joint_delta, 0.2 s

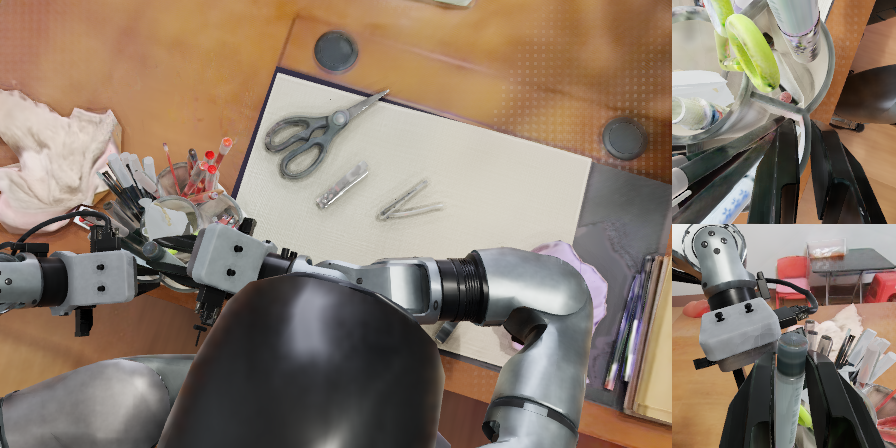R joints -79 -19 77 -29 69 12 -14, 101 191 193, -10 99 -13, 99 9 -11, 14. L joints 84 62 48 -28 -29 -21 -50, 68 231 81, 26 -56 -79, -92 -38 -4, 7. Camera 103 15 705, 16 5 -99, 33 -94 0

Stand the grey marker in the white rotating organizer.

R554531570539392511481486 L500500500500500500500498
